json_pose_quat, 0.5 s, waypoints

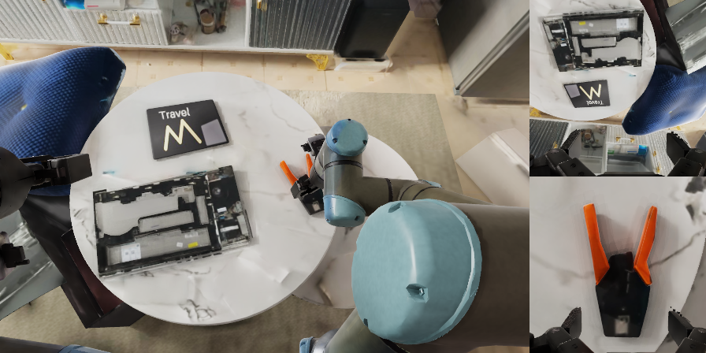R 431 -186 142, 1 0 -100, 18 -98 0, 88. L 373 288 610, 50 0 -87, 1 100 1, 88. Camera 146 67 1070, 35 -13 -93, -17 -98 7
{"right": {"position": [0.431, -0.186, 0.142], "rotation": [0.000, 0.996, 0.091, 0.003], "gripper": 0.088}, "left": {"position": [0.373, 0.288, 0.610], "rotation": [0.257, 0.008, 0.966, 0.004], "gripper": 0.088}}

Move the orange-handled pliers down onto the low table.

{"right": {"position": [0.431, -0.186, 0.091], "rotation": [0.000, 0.996, 0.091, 0.002]}}
